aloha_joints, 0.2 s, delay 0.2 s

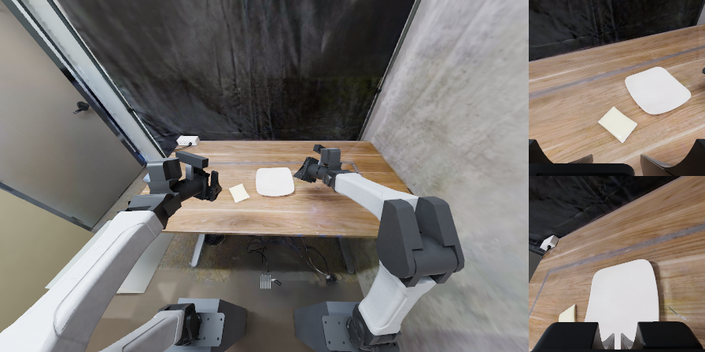R joints 6 111 80 -2 -22 26, 511 -116 141, 74 45 -50, 12 -83 -55, 7. L joints 3 73 60 -19 20 14, 377 222 221, 82 -29 -49, -35 -93 -3, 59. Camera 30 15 650, 69 3 -72, 2 -100 -2
[0.054, 1.271, 1.054, -0.330, 0.348, 0.238, 0.79, 0.104, 1.931, 1.402, -0.043, -0.376, 0.455, 0.09]

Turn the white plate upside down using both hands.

[0.052, 1.261, 1.049, -0.339, 0.335, 0.234, 0.79, 0.028, 1.888, 1.191, 0.117, -0.492, 0.673, 0.51]
